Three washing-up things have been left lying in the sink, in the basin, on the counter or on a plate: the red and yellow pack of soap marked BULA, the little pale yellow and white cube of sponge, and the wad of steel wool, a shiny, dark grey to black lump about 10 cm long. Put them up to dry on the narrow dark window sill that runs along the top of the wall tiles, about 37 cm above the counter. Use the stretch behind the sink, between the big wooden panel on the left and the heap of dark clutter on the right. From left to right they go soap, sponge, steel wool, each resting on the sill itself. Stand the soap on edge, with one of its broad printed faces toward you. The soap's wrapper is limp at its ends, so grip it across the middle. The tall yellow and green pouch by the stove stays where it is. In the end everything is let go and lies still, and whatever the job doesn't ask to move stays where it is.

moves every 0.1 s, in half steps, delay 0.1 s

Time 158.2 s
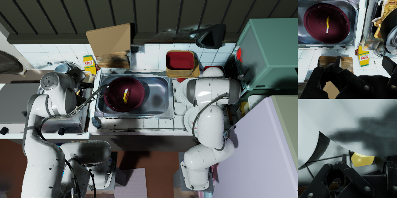C562 R623811415528595511514485598065e564665347 L406715387500587550400498503089e417675236

R516526511
R514524510
R512516510
R512512510
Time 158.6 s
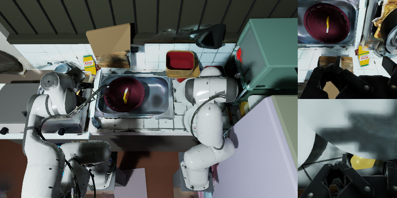C562 R623814415528595510514486598065e563667350 L406715387500587550400498503089e417675236

R512508510501498496460
R512508510501498496460
R510508509501500496460e487516515
R510508509501500496460e485516514
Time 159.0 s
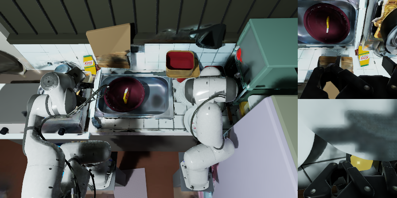C562 R624814416528595510514486598042e563668350 L406715387500587550400498503089e417675236

R510508509501500496460
R508510509500498494462
R508510507500498494462
R508510507500500494462
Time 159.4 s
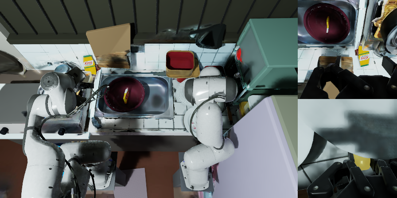C562 R624814416527596511514485598038e562668350 L406715387500587550400498503089e417675236

R508510507
R508510507
R508510507
R508510507
R508508507
R508508507
R508508507
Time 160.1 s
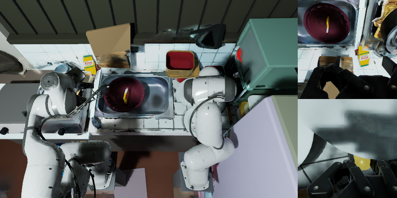C562 R624814416528595510513485598038e562668350 L406715387500587550400498503089e417675236

R508508507
R508508507
R508508507
R508508507
R508508507
R508508507
R508508507
R508508507
R508508507
R508508507
R505496504
R503486503
R498452499
R490422493
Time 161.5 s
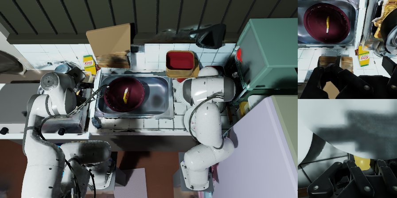C562 R625812417530595511512484598037e559667349 L406715387500587550400498503089e417675236

R478390483
R464370473e466424382
R448376466496498507490e473424373
R435392460494496507490
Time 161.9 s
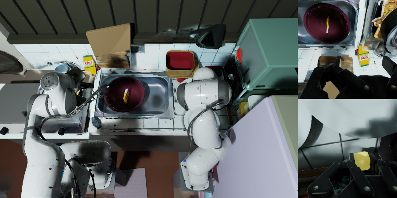C562 R624794419534593513511483598037e552662339 L406715387500587550400498503089e417675236

R412424458487488502490
R398450457480482496490
R370472460471472485490
R352482463466464475490
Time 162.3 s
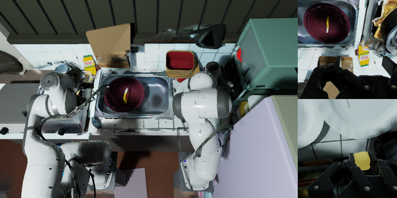C562 R609781418534594511500488599037e544657324 L406715387500587550400498503089e417675236

R345484467462460468490
R351480469460458459490
R360472473461456455490
R366466479462456453490
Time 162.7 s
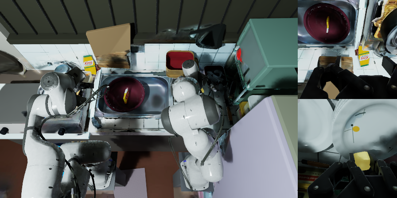C562 R580779416543590505474507596037e532659314 L406715387500587550400498503089e417675236

R369464484462456453490e407552456
R368464488462454453490e415554464
R370460495461452455490
R371456500463450456490
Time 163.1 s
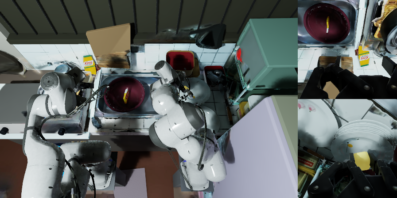C562 R553776414557582504453529584037e520665307 L406715387500587550400498503089e417675236

R372448510464448458490
R373438521465446463490
R379422537469444470490e465532498
R385410552473442478490e478522504
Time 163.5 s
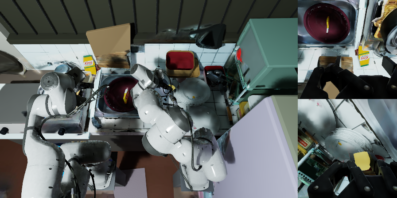C562 R528770416566574511437548560037e514670304 L406715387500587550400498503089e417675236

R407390575480442490490
R426376589485444502490
R466362602490450520490
R493354615494454536490
